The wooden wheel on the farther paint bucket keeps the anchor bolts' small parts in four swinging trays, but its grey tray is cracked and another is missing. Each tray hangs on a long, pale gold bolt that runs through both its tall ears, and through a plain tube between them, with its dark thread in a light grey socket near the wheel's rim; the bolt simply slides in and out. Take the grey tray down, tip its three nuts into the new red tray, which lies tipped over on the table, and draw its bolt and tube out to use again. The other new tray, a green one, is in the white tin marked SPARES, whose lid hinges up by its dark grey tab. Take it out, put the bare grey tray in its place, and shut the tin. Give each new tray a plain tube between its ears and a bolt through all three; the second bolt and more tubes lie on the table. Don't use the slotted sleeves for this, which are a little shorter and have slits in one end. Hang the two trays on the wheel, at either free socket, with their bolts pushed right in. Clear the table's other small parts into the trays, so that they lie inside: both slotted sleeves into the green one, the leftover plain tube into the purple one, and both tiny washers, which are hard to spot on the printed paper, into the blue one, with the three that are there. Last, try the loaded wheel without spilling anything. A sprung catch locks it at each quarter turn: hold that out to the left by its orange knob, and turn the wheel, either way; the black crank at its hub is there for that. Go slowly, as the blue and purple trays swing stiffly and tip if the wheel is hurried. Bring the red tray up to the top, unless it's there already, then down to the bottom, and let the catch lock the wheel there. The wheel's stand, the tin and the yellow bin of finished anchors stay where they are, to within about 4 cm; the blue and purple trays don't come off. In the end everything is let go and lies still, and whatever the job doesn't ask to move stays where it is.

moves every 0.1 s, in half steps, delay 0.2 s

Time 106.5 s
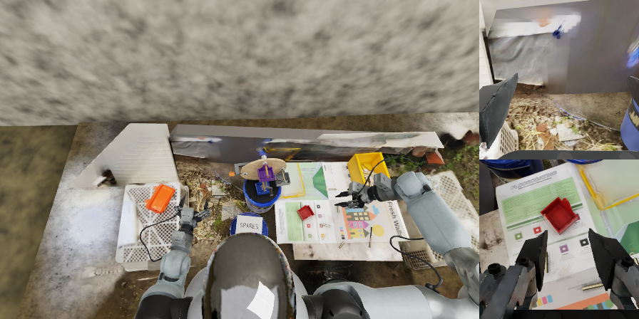C564 R597766333438578510533514594036e642674242 L449767342513528595599500486093e427739180

R492468501498532520500
R492472501496530521500
R488472503496530523500
R490476502496532523500
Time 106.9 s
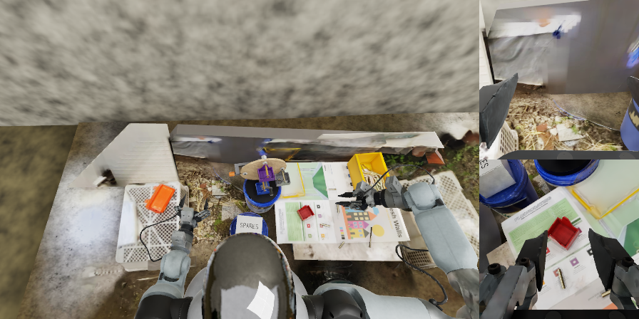C564 R596759333431569522551523583036e642680230 L449767342513528595599500486093e427739180

R487480501495530524500
R486480502495530524500e491520456
R484484504495528526500
R483488500494528526500
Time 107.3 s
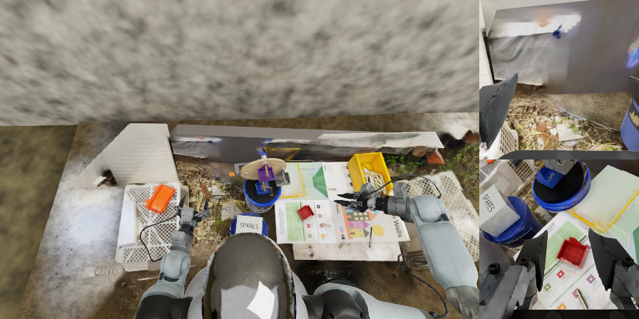C564 R594755334427558536563536569036e640686221 L449767342513528595599500486093e427739180

R482494503492526527500
R478494505492524527500
R475498508492524527500
R473500507491522530500
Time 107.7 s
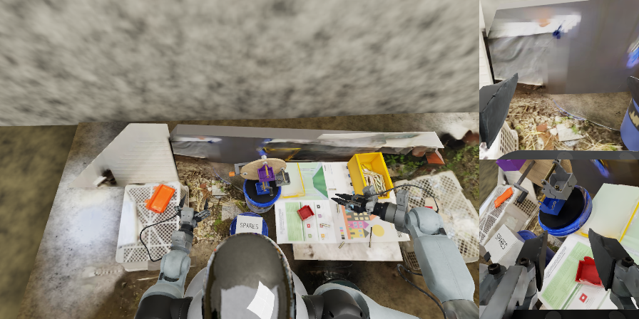C564 R590753335425546548566552554036e638689214 L449767342513528595599500486093e427739180

R469506508491520532500e498504496
R469510513491520532500e502500506
R466518512489518532500
R464516513489516532500
